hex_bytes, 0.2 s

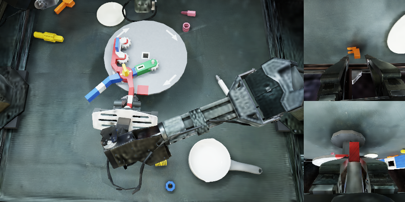R -58 652 230, 6 70 72, -100 1 8, 12. L -34 745 634, -1 99 15, -100 0 -7, 33. Camera 776, 0 95 33, 100 0 0

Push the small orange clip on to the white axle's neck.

800800800800800800FFF8057FF7FA8008008007FA
